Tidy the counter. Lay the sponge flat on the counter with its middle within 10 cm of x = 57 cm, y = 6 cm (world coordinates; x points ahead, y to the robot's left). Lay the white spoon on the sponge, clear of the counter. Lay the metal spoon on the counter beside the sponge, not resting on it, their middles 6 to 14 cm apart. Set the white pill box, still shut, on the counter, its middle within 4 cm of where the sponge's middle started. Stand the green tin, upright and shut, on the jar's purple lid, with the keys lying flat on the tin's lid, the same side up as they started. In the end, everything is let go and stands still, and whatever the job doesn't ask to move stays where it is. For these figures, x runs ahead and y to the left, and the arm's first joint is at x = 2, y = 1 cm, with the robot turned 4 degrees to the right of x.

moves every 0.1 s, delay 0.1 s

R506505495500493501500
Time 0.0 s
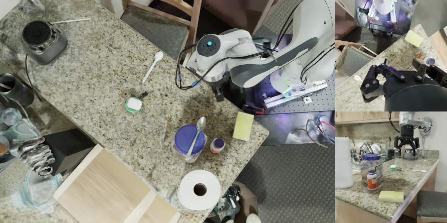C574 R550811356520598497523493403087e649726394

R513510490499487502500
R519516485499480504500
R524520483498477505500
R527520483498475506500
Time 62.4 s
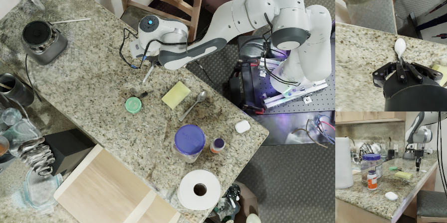C574 R487852400501600500588499452008e598741394

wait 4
R502489497500502500492
R504477493500504500492
R511473481500507501492
R518471470500509501492
R526472461501510501492
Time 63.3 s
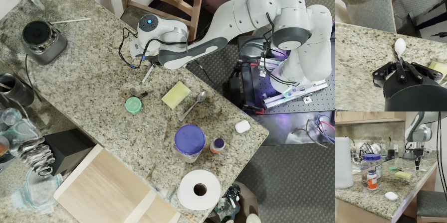C574 R487848396501600499586499449008e600740393

R525480469501508501492
R529486469502508500492
R532490470502509500492
R535492467502510500492
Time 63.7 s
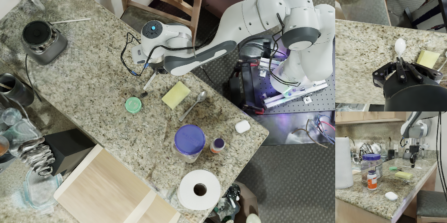C574 R493843383501600498582498443008e605737391

R531493474503508501492
R532494473503508501492
R532495471503509502492
R532496470503509502492
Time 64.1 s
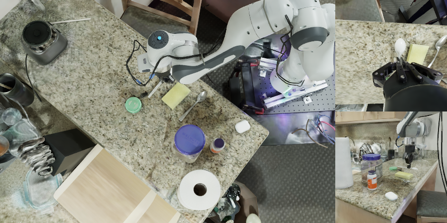C574 R499842374503600497578496438008e609735390

R527496476503507503492
R523499480503506503492
R520502485503505504492
R517505487503504504492
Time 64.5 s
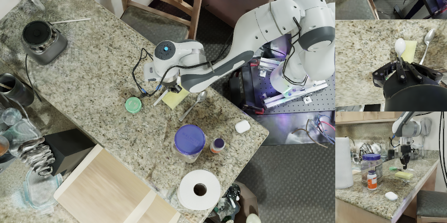C574 R505842365504600498575496434008e613733389

R515505489503504504492
R513504491502503504492
R510502495502503504492
R508503498502502505492
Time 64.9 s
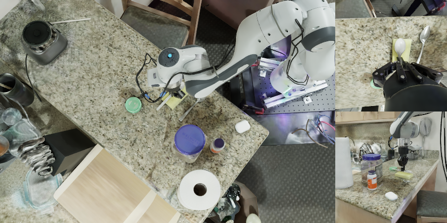C574 R508844361504600498574496433008e613733388

R507504500502502505492
R506506500502502504492
R506507500502502504492
R506507500502502504492
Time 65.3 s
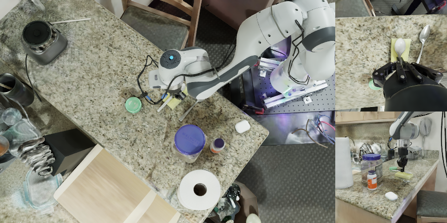C574 R509845361504600498574496433008e614733388

R504505500502502504492
R504503501502502504492
R502501501502502504492
R502501501502502504492
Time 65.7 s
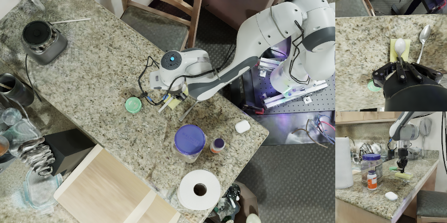C574 R509846361504600498574496433008e614733388

R502501501502502504492
R502501501502502504492
R503500501502502504492
R504498502502501503492
R503497503
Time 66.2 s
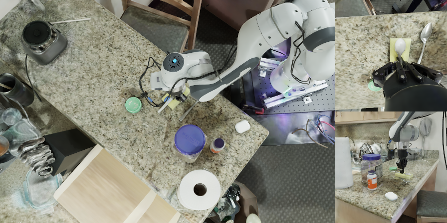C574 R509847360501600500573499432008e615732388

R502497503
R500498503
R499500502
hold
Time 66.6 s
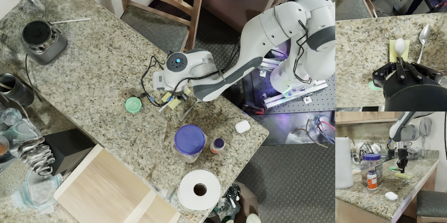C574 R510846361500600500573500431008e616732388

R499502499
R499502499
R498501499
R498501500
R498501500
R498501500
R498501500
R498501500
R498501500
R498501500
R498501500
hold
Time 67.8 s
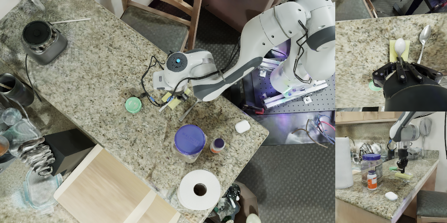C574 R510847361500600500573500431008e616732388

hold
R498499499
R498499499
R499499500
hold
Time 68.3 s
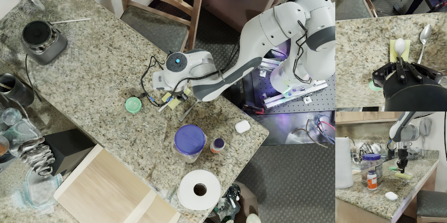C574 R510847361499600500573501431008e616732388

hold
hold
R501500500500500499520
R501500500500500499520
R501500500500500499519
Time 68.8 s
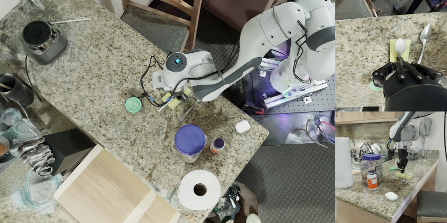C574 R509847361499600500573501431023e616732388

R501500500500500499510
hold
hold
R502499500
R502499500
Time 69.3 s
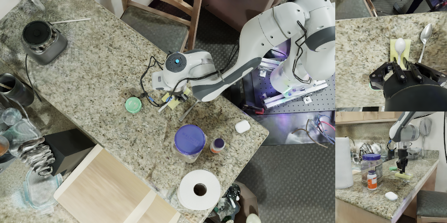C574 R509847361500600500573501431029e615732388

hold
hold
hold
hold
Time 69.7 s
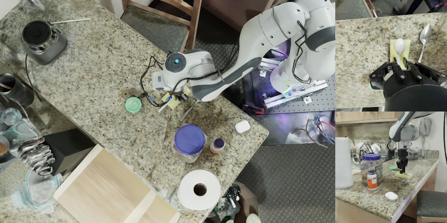C574 R510847361500600501573500431029e615732388

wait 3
R497489499
R493479499499501500500
R479478496499502500540
R466480493499503500540
R459486491499503500540
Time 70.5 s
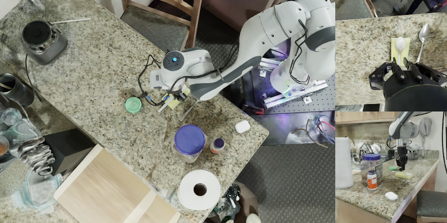C574 R504840360500600500572501431046e613733387

R452497489499504500540
R448505487499504499537
R446509486499505499528
R459509488499505499518
